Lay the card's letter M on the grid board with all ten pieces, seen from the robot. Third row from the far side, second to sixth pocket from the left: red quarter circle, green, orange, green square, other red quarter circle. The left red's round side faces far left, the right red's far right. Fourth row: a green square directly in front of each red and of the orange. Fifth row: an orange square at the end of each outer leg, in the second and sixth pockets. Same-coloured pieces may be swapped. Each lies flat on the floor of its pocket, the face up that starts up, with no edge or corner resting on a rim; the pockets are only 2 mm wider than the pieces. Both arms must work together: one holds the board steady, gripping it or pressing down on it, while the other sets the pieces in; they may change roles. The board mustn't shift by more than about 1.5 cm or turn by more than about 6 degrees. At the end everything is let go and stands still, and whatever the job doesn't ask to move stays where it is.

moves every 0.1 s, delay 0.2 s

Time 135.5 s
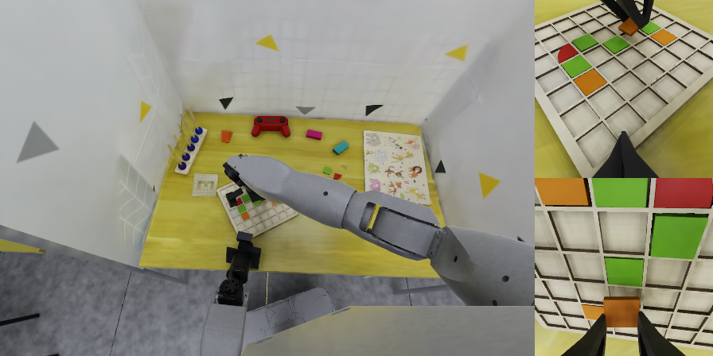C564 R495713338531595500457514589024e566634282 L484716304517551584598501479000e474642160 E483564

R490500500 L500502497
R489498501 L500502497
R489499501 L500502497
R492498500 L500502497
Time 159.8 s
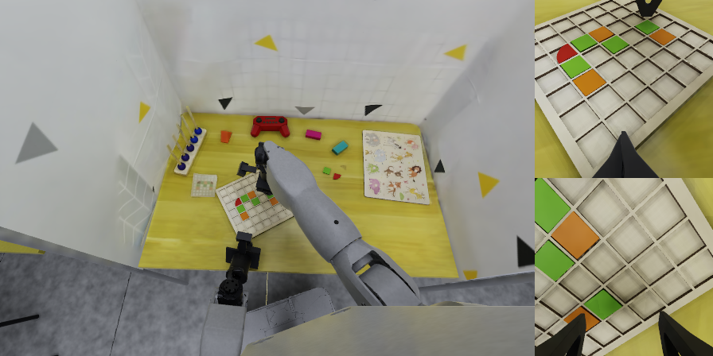C564 R502712347501600501523499597057e554644253 L484716304517551584598501480000e474642160 E483564

R531498511 L501502497
R534498512 L500502497
R532498511500501500500 L500502497
R535498512 L501502497
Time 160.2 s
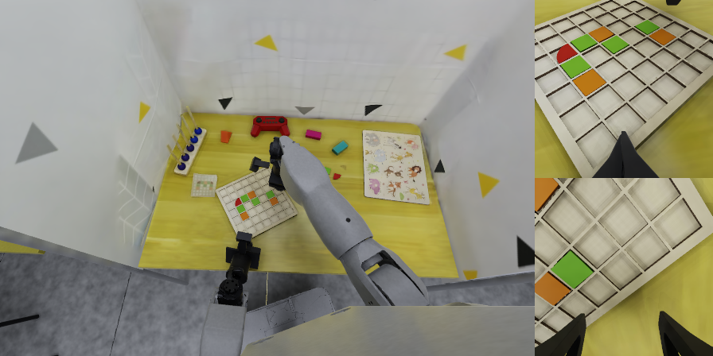C564 R513711351500600500523500597057e559644253 L484716304517551584598501480000e474642160 E483564

R534499511500502500500 L501502497
R530499510 L500502497
R533499511 L500502497
R534499511500501500500 L501502497
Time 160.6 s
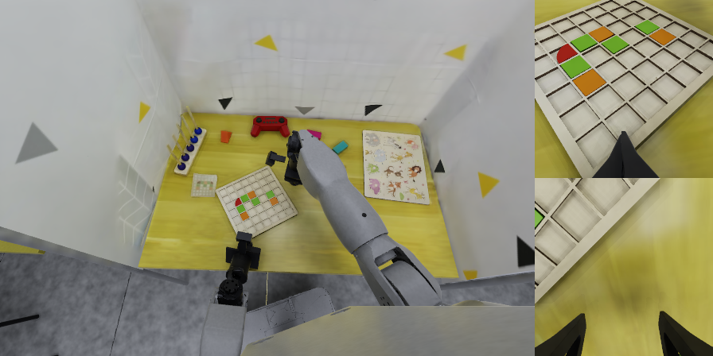C564 R526711356500600501526499596057e565645255 L484716304517551584598501480000e474642160 E483564

R532499510e509498503 L501502497
R534500510e509498504 L500502497
R533501509499501500500 L500502497
R529502507 L501502497
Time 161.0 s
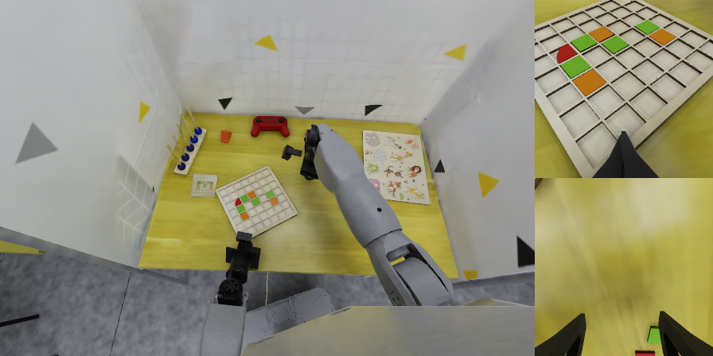C564 R540710361500600501528499596057e570644257 L484716304517551584598501480000e474642160 E483564

R529503507 L501502497
R525503506500501500500 L501502497
R520503503 L500502497
R515503502500501500500 L500502497
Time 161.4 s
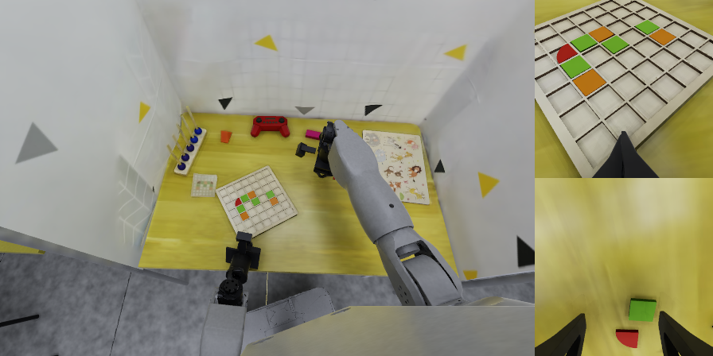C564 R550712363500600499529501596057e574644259 L484716304517551584598501480000e474642160 E483564

R509502502 L501502496
R507503498 L501502497
R505504496 L501502497
R506504495 L500502497
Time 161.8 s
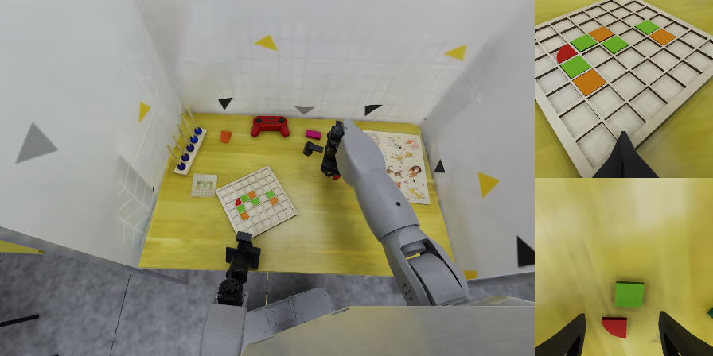C564 R554713364500600500529500596057e576644259 L484716304517551584598501480000e474642160 E483564

R506504496 L500502497
R504502498e508499498 L501502497
R504502498e509499498 L501502497
R507502497 L501502497
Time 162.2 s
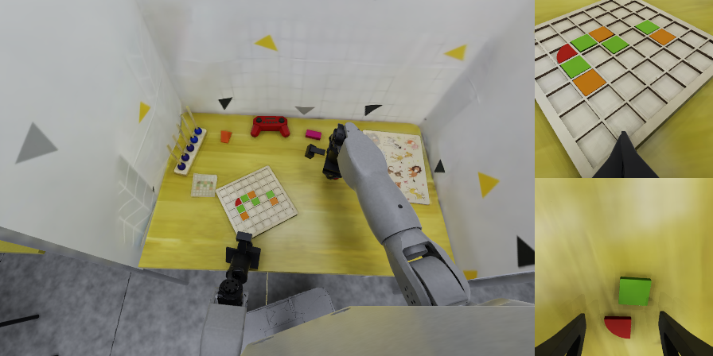C564 R556715363499600499530501596057e577644258 L484716304517551584598501480000e474642160 E483564

R505503496 L500502497
R501502496 L500502497
L501502497
L501502497
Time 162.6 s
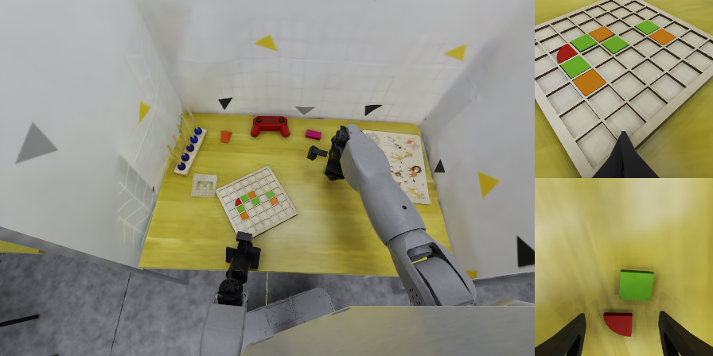C564 R558716362500600499529501596057e579644257 L484716304517551584598501480000e474642160 E483564

L501502497
R499498501 L500502497
R499498501 L500502497
L501502497
L501502497
L501502497
L500502497
L500502497
L501502497
L501502497
R502501498500501500485 L501502497
R503502496500503500485 L500502497
R504504495500502500492 L500502497
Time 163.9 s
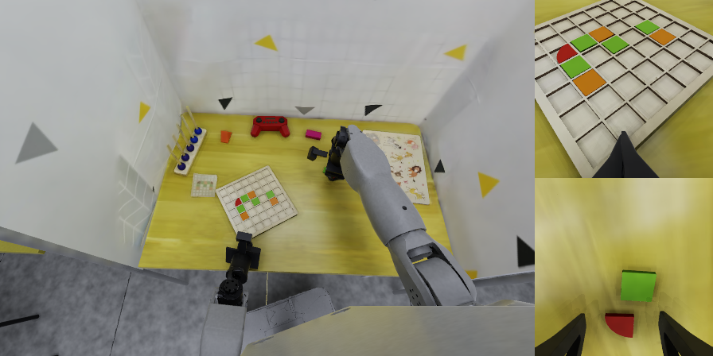C564 R558716362500600500529500596050e579644257 L484716304517551584598501480000e474642160 E483564

R505505494 L500502497
R504505495 L501502497
R504505497 L501502497
R504504499 L500502497
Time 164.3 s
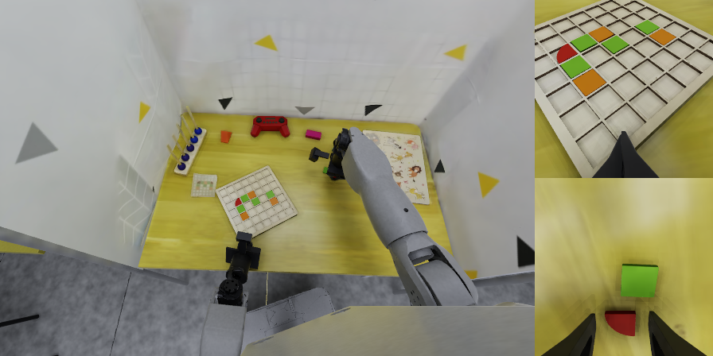C564 R560718360500600500531500595041e580645256 L484716304517551584598501480000e474642160 E483564

R504504499 L500502497
R503503499 L501502497
R503502500 L501502497
R502501500500500500481 L501502497
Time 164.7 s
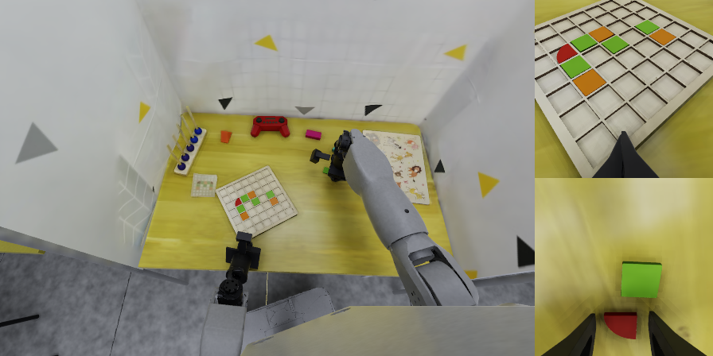C564 R561720360500600500531500595041e580645256 L484716304517551584598501480000e474642160 E483564

R501500500500500500481 L501502497
R501500500500500499490 L500502497
L500502497
L501502497
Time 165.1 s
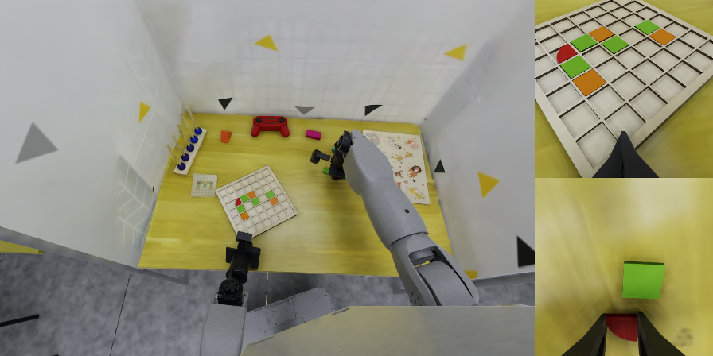C564 R561720360500600500532500595024e580645256 L484716304517551584598501480000e474642160 E483564

L501502497
R498492499 L501502497
R496485498 L501502497
R490482496500492500500 L500502497
R485484496499484499500 L500502497
R486488495498481498500 L501502497
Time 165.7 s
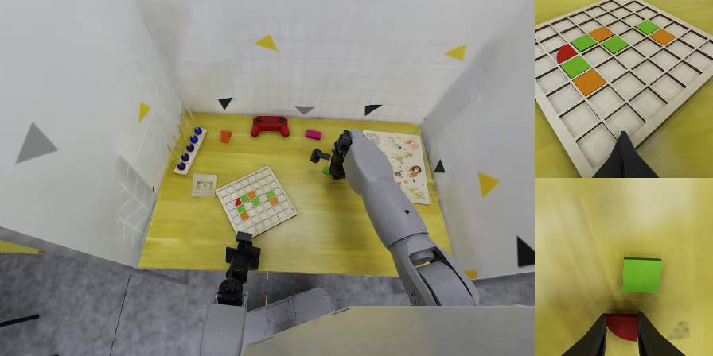C564 R559716360500600500528500596024e581645255 L484716304517551584598501480000e474642160 E483564

R489489497498481498500e518495507 L501502497
R488489497498481498500e518495509 L501502497
R489489497498481498500 L500502497
R488488500498481499500 L500502496
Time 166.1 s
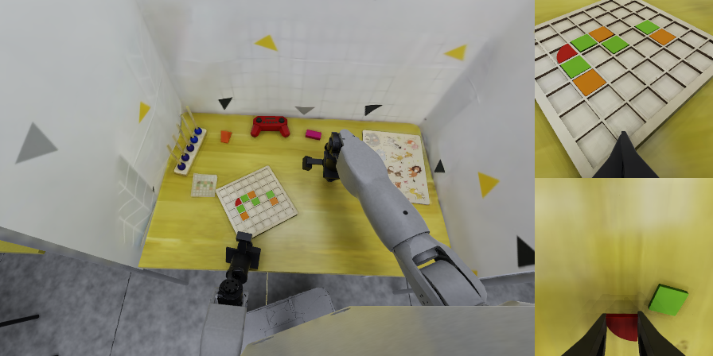C564 R553715355504600496500504600024e585644256 L484716304517551584598501480000e474642160 E483564

R486489499498481499500 L501502497
R484491497498481499500 L501502497
R483492496497481499500 L501502497
R484492496497481499500e510493514 L501502497
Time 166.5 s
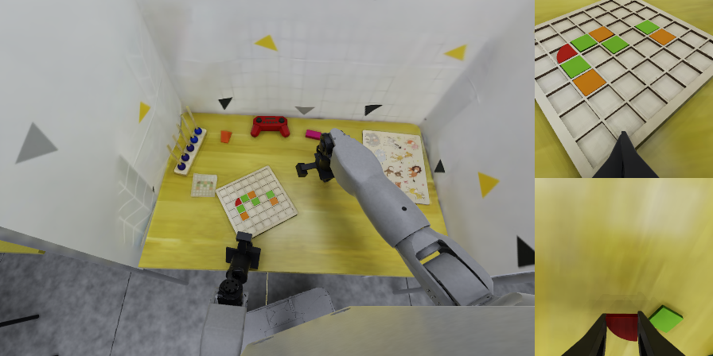C564 R548713354507600496473506596024e588643259 L484716304517551584598501480000e474642160 E483564

R484492497497481499500e511492515 L501502497
R488492499497481499500 L500502497
R488492500497482499500 L500502497
R485493498497482499500 L501502497
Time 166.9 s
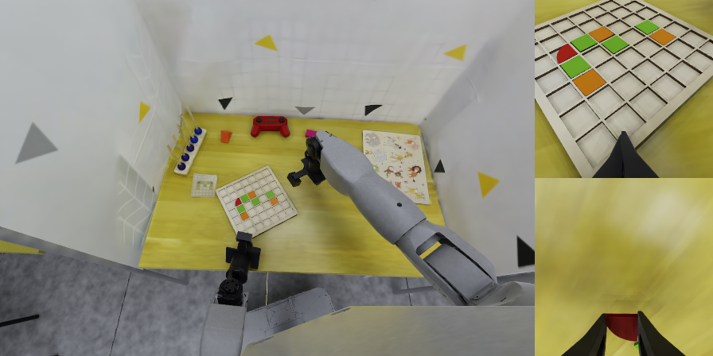C564 R541712352510599493448511585024e590641263 L484716304517551584598501480000e474642160 E483564

R483495495496481499500 L501502497
R484495495496481500500e504492516 L501502497
R484495497496481500500e505490518 L500502497
R488493500496482499500 L500502497
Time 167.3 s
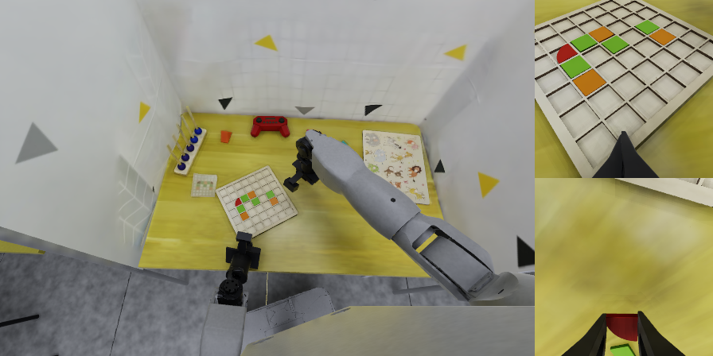C564 R534711349512599491427515567024e590640268 L484716304517551584598501480000e474642160 E483564

R488493501496482499500 L501502497
R485494498496482500500 L501502497
R482496496496481500500e499491517 L500502497
R483496496496481500500e500489519 L500502497
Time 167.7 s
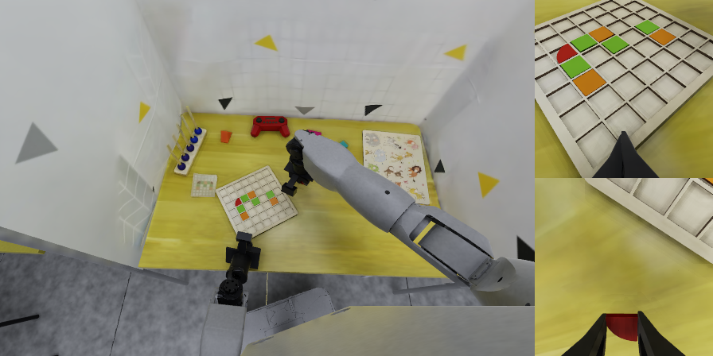C564 R529710349515598489412518544024e589637273 L484716304517551584598501480000e474642160 E483564

R484495499496481499500 L501502497
R488493503496483500500 L501502497
R485494500495482500500 L501502497
R482497496495481500500e496486522 L500502497
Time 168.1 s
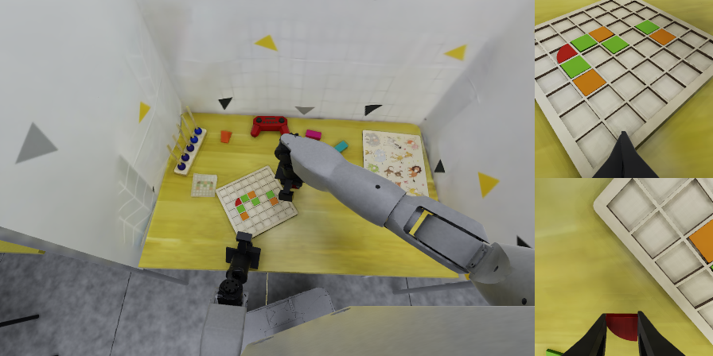C564 R523711347518597487404521518024e588635279 L484716304517551584598501480000e474642160 E483564

R478498494495481501500e497484526 L500502497
R482494501495482501500 L501502497
R487492508496483500500 L501502497
R492494505498490500500e498485521 L501502497
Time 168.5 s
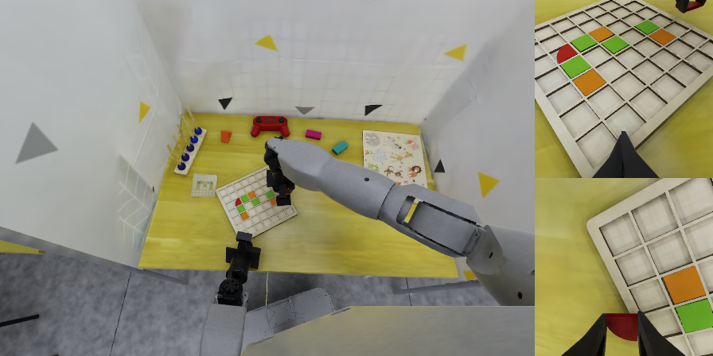C564 R514712342521596484402519489024e585631286 L484716304517551584598501480000e474642160 E483564

R488498498497490501500e500483522 L500502497
R489496500497488501500 L500502497
R492494506498489500500 L501502497
R494496503499494500500e498485517 L501502497
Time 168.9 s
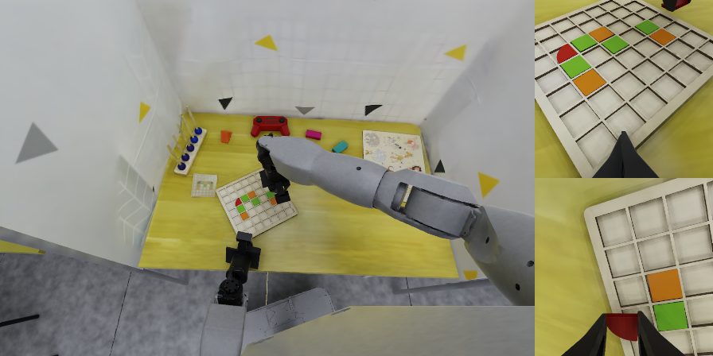C564 R511712342523596483406517472024e583627293 L484716305517551584598501480000e474642160 E483564

R493498501499494500500e499483520 L501502497
R492496503498493500500 L500502496
R493494507499492500500 L500502497
R492497504498492500500e493483518 L501502497
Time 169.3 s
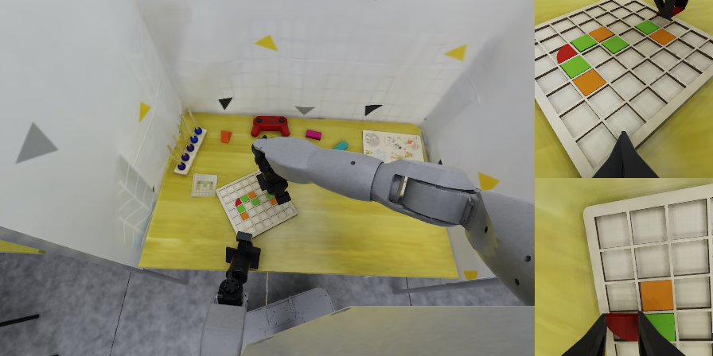C564 R509713342525595482409516462024e582623298 L484716305517551584598501480000e474642160 E483564

R492499499498493500500e495478522 L501502497
R495496501499496500500 L500502497
R496490510 L500502497
R497492507 L501502497
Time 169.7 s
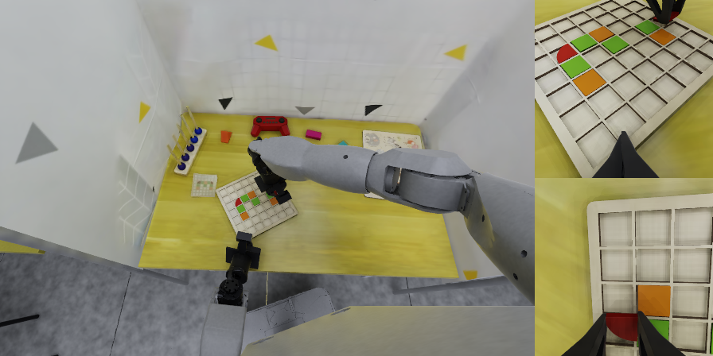C564 R507714341526595481412515454024e580619302 L484716305517551584598501480000e474642160 E483564

R500497500 L501502497
R501498499 L500502497
R501499498 L500502497
L501502497
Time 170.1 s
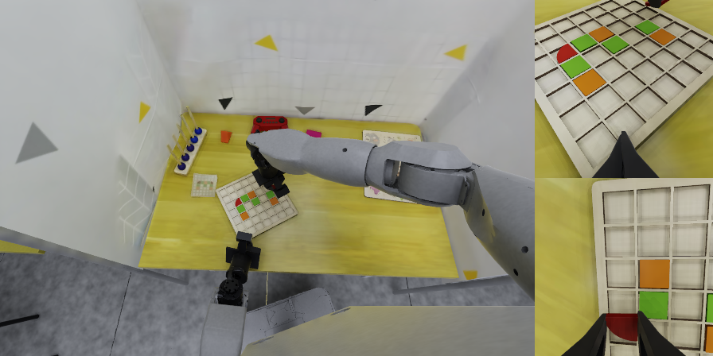C564 R506711344525595483412515455024e579617304 L484716305517551584598501480000e474642160 E483564

R499498499 L501502497
R499498500 L501502496
L500502497
L500502497
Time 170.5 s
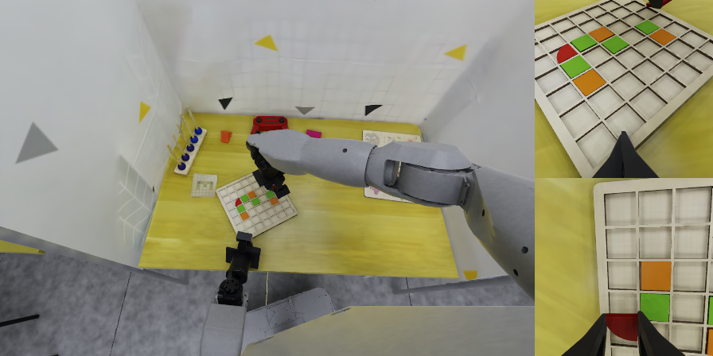C564 R507712344526595483412516455024e579616305 L484716305517551584598501480000e474642160 E483564

L501502497
L501502497
L501502497
R497500501 L500502497
R495502502500499500500 L500502497
R492502502e490489510 L501502497
R492502501500498500500e490487512 L501502497
R490497508 L501502497
R489495510 L500502497
R493498505 L500502497
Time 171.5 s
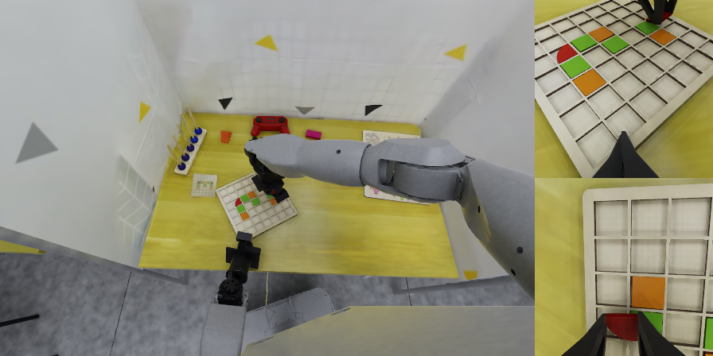C564 R505715343527595482413516452024e576615306 L484716305517551584598501480000e474642160 E483564

R495499501e496490508 L501502497
Re499490508 L501502497
R501498502 L500502497
R498495506 L501502497
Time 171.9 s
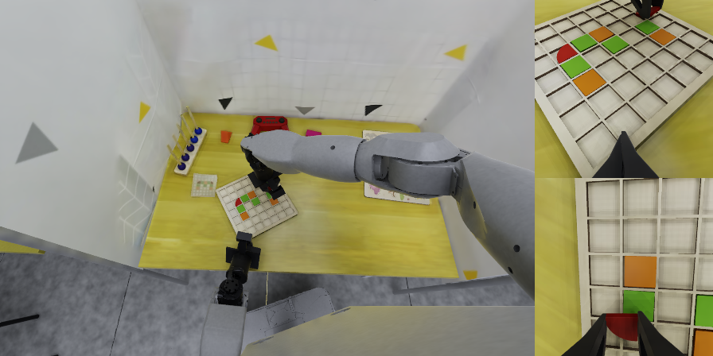C564 R504716342527594481414515452024e574613308 L484716305517551584598501480000e474642160 E483564

R499496504 L501502497
L500502497
L500502496
L500502497
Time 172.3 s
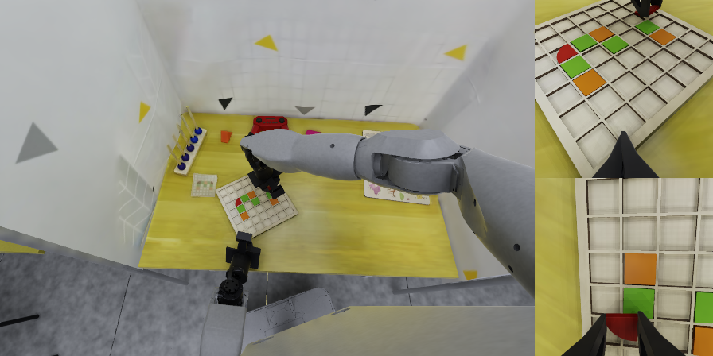C564 R503714344526595482413515453024e574612309 L484716305517551584598501480000e474642160 E483564

L501502497
L501502497
L501502497
L501502497
L501502497
R497500502500498500500 L500502497
R494501503500497500500 L500502497
R492501502500496501500 L501502496
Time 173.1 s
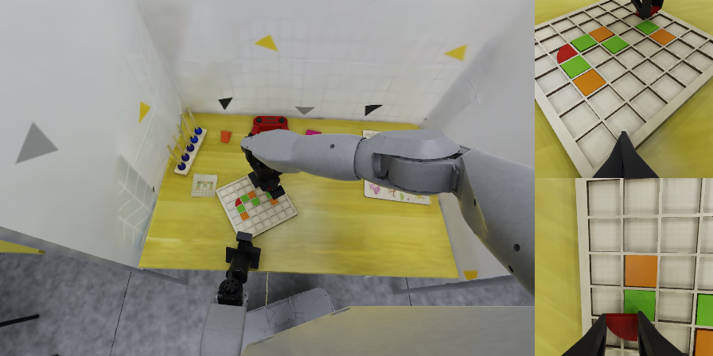C564 R503714345527595483413516452024e573612309 L484716305517551584598501480000e474642160 E483564

R490501501 L501502497
R492499504 L501502497
R491499505 L500502497
R493498503 L501502497
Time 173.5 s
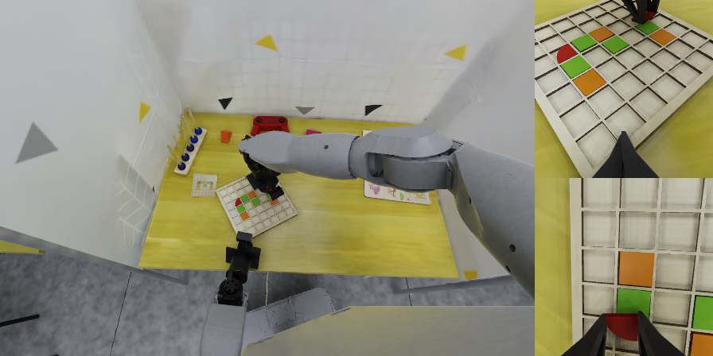C564 R501716345527595484415515450024e570611310 L484716305517551584598501480000e474642160 E483564

R496499500 L501502497
R498499499 L500502496
R499499499 L500502497
R499499499 L501502497
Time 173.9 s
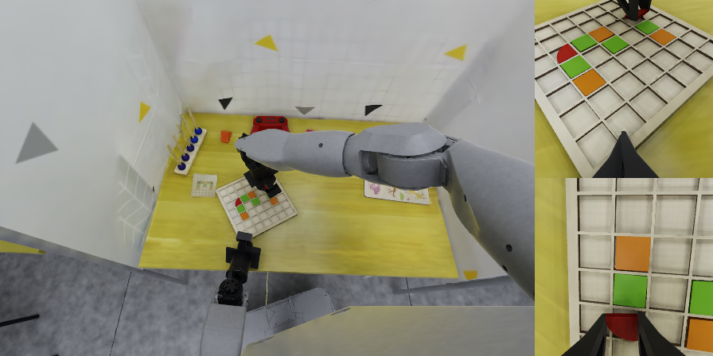C564 R499716346527595484415515450024e568610311 L484716305517551584598501480000e474642160 E483564

R498498499 L501502496
R498498499 L501502497
L501502497
L500502497
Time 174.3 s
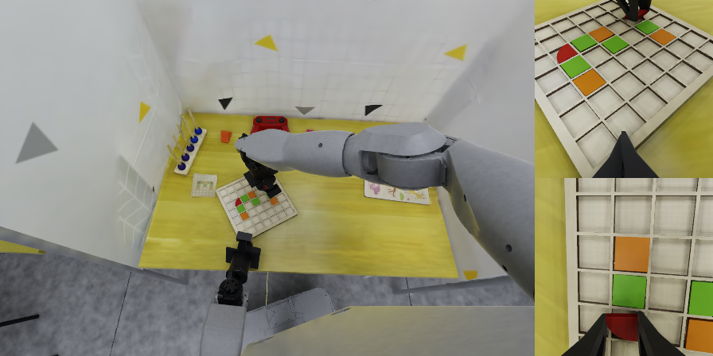C564 R499716346527595484415515449024e567610311 L484716305517551584598501480000e474642160 E483564

L500502497
L501502497
L501502497
L501502497
L500502497
R500499500 L500502497
R499500500 L501502497
R497500500 L501502497
R495499501 L501502496
R496499501 L500502496
R497498501 L500502497
R499498500 L501502497
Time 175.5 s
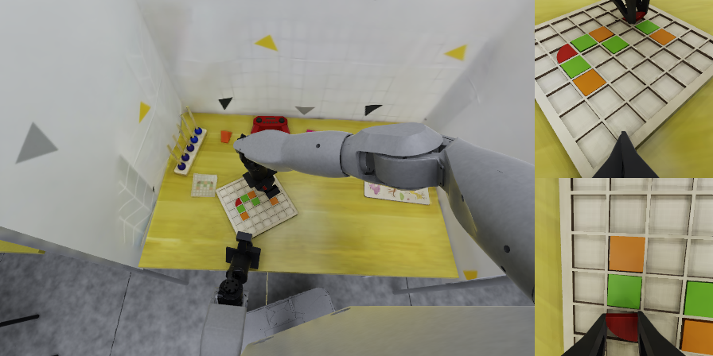C564 R498716346527595484415515449024e566609311 L484716305517551584598501480000e474642160 E483564

L501502497
L500502497
L501502497
L501502497
L500502497
L500502497
L501502497
L501502497
L501502497
L500502497
R500499500499501500507 L500502497
R500499500499501500507 L501502497
R500499501500500499505 L501502497
R499498501 L501502497
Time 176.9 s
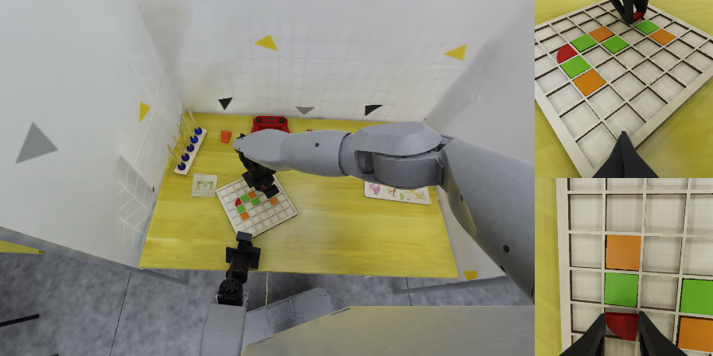C564 R498716346526595482415514450030e566609311 L484716305517551584598501480000e474642160 E483564

R499498501 L500502497
L500502497
R506493502 L501502497
R512487502 L501502497
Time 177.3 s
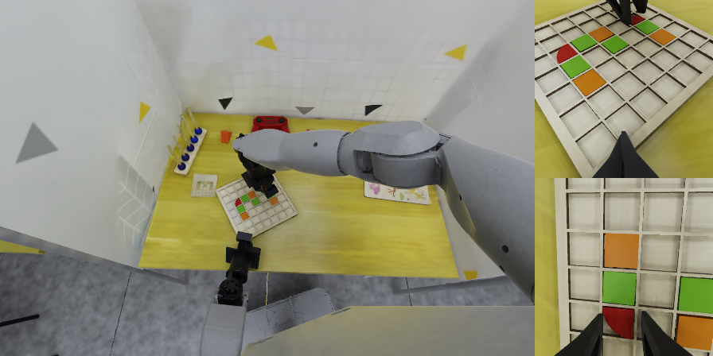C564 R497716346527595483415515450030e566608312 L484716305517551584598501480000e474642160 E483564

R523485505503506501527 L500502497
R536487512507513502527e550497501 L500502497
R533493511505511501515e540500498 L501502497
R536497509504511501500 L501502496
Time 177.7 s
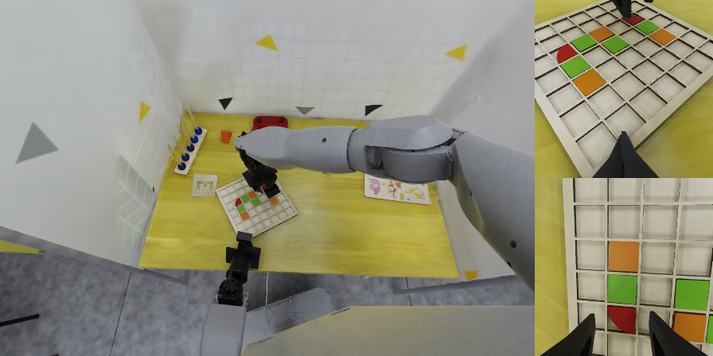C564 R501711347523596485411514456055e574607313 L484716305517551584598501480000e474642160 E483564

R537500503505513501500 L500502497
R524499498503509502500 L500501497
R529498504503510502500 L500502496
R535498508504514502500 L500502497
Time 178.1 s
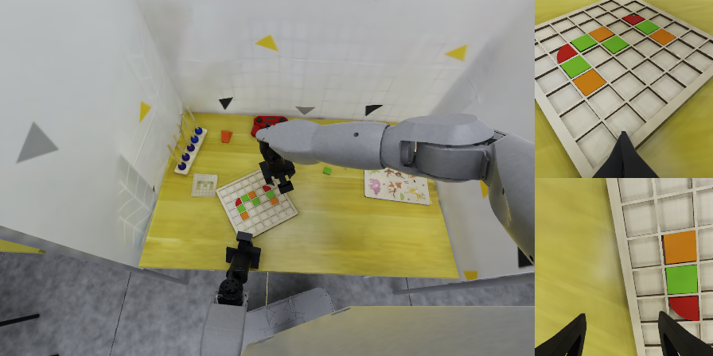C564 R513710350519597489406516471056e588606313 L484716305517551584598501480000e474642160 E483564

R526497506503511502500 L501502497
R533500507503511501500 L500502497
R534501506504514503500 L500502497
R524500502503510503500 L500501497
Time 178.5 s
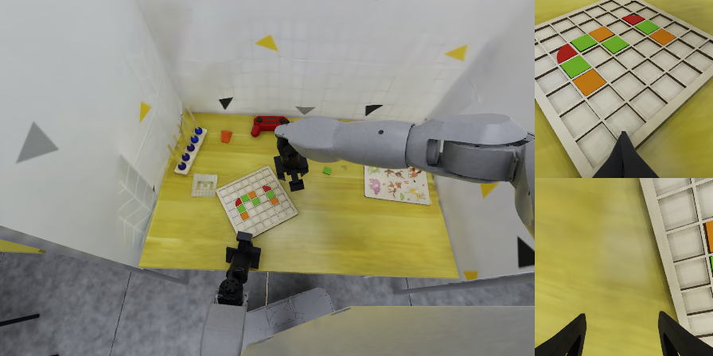C564 R524709355516598492402514487056e599604311 L484716305517551584598501480000e474642160 E483564

R531501505503511501500 L501502497
R535501507504514502500e529499486 L500502496
R525500505502510503500e523500488 L500501497
R532505503502511502500 L500501497
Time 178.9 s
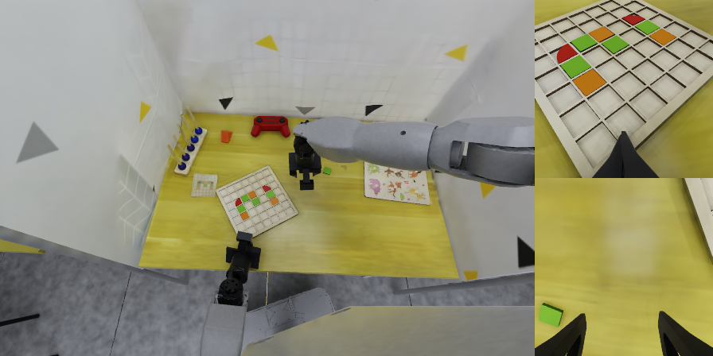C564 R533708357509599495401509505056e609604308 L484716305517551584598501480000e474642160 E483564

R535507505503513502500 L500502496
R526504503502510502500 L500502497
R525504505501509502500 L501501497
R521505507502510503500 L501502496
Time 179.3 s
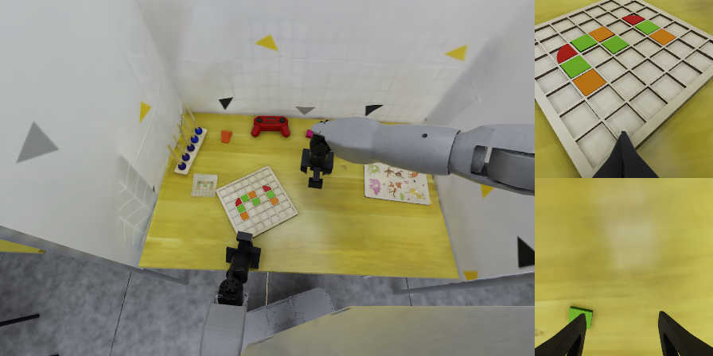C564 R544710359505600498402506519056e617604304 L484716305517551584598501480000e474642160 E483564

R519505508502510503500 L500502497
R518506504501508501500 L500502497
R513504501500504500500 L501502496
R507503504500502500500 L501501497
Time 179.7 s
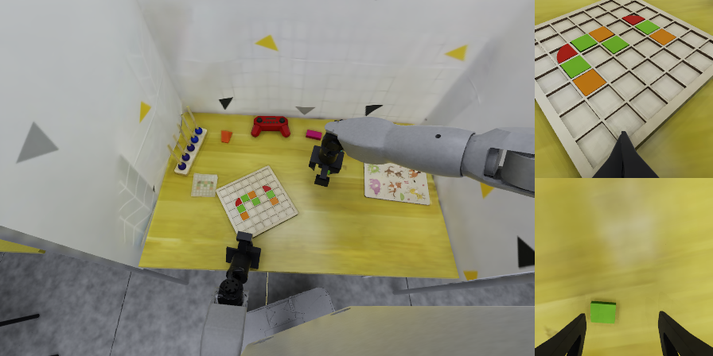C564 R550712362501600500405501531056e621603302 L484716305517551584598501480000e474642160 E483564

R503503506 L500502497
R503503507500502501500 L500502497
R501503506 L500502496
R499502503 L500502497
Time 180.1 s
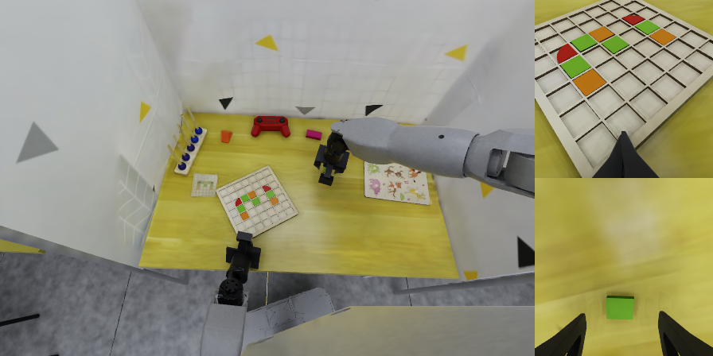C564 R553714364502600501406501534056e622603302 L484716305517551584598501480000e474642160 E483564

R500502503 L501502497
R500503504 L500502496
R501503504 L500502497
L501501497
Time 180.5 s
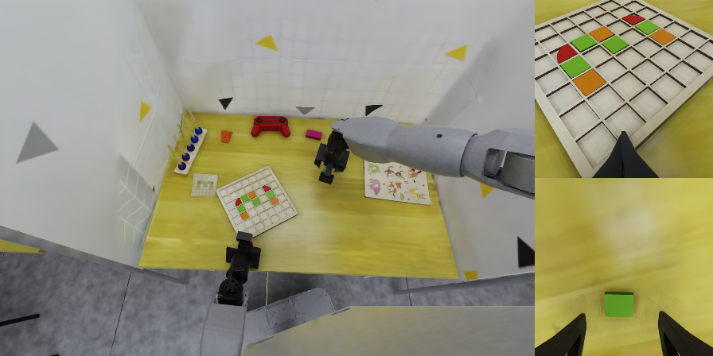C564 R554715366501600500406501534056e621604302 L484716305517551584598501480000e474642160 E483564

L500501497
L500502497
L500502496
L500502497
L500502497
L501502496
L500501497
L500502497
L500502496
L501502497
L501502497
L500501497
R501501499500501500485 L500502496
R501503499500502500485 L500501497
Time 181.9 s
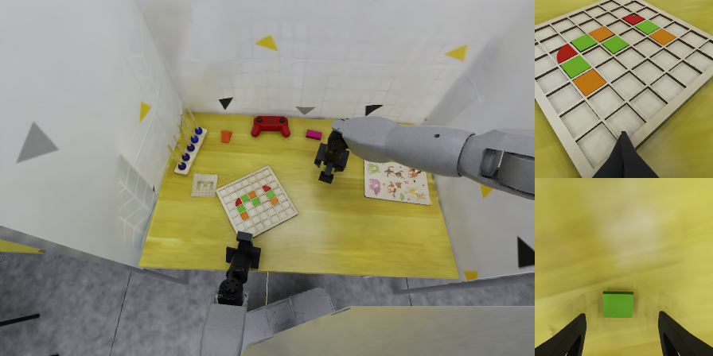C564 R554716366501600500406501534056e620604302 L484716305517551584598501480000e474642160 E483564

R502505499500501500492 L500502497
R502505498 L500502497
R502505499 L500502496
R502505501 L500502497
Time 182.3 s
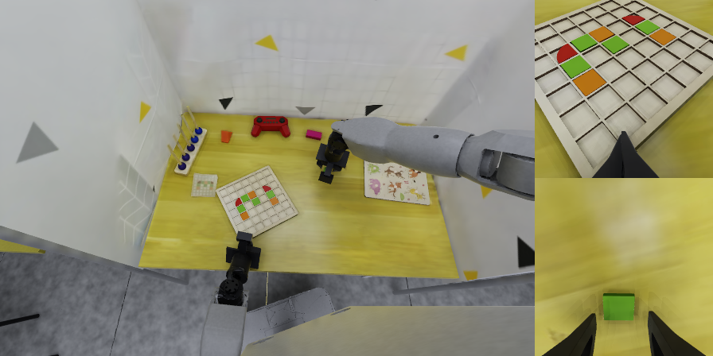C564 R554717367500600500406500535040e619605302 L484716305517551584598501480000e474642160 E483564

R502505502 L501501497
R502504502 L501502497
R502503501 L500502496
R502502500 L500502496
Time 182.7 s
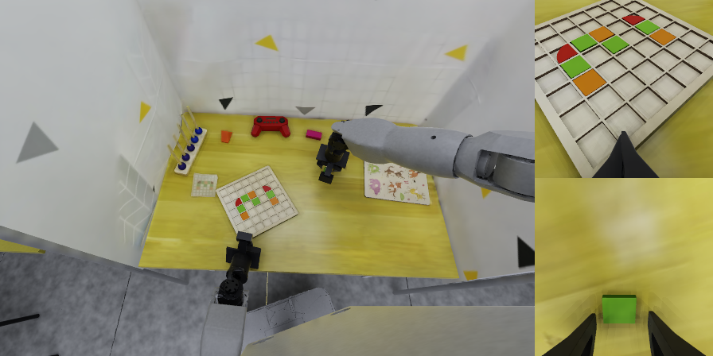C564 R554719368500600500407500536040e618605302 L484716305517551584598501480000e474642160 E483564

R501501499500500500482 L500502497
R501501499500500500482 L501501497
R501501499500500499490 L500501497
L500502497
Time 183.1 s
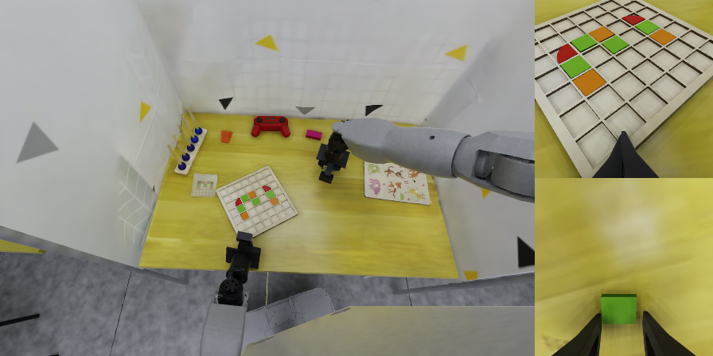C564 R555719368500600501407499536024e618606302 L484716305517551584598501480000e474642160 E483564

L500502496
L500502497
R498492497 L501502496
R495485496 L501501497
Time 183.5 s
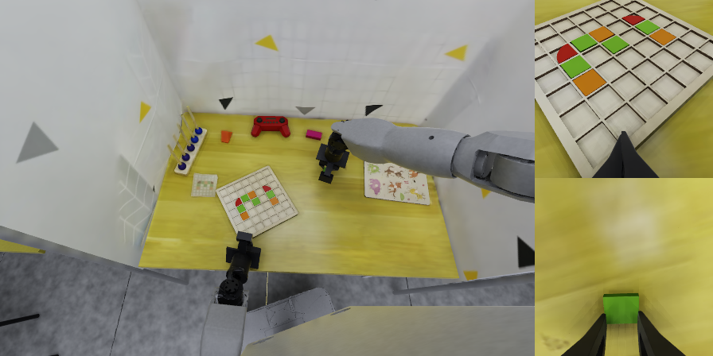C564 R555719368500600501407500535024e618606302 L484716305517551584598501480000e474642160 E483564

R483480492500506498500 L500502496
R475478490500513495500 L500502497
R478482493501510497500 L500502497
R471487491501507498500 L500502497
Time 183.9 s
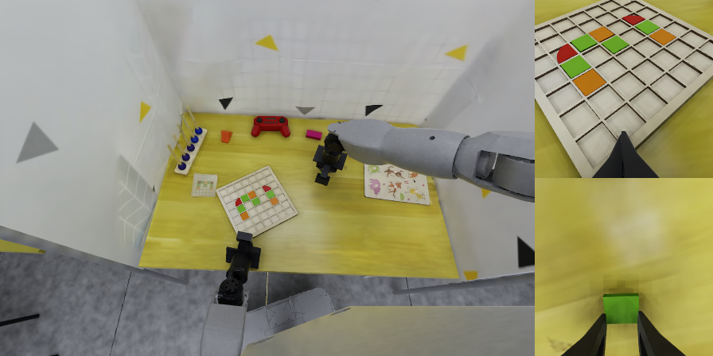C564 R551715364506600500410505544024e618606302 L484716305517551584598501480000e474642160 E483564

R468489488501509497500 L500502497
R463488486501511496500 L500502497
R459489485501510497500 L500501497
R460491485501510497500 L501502496
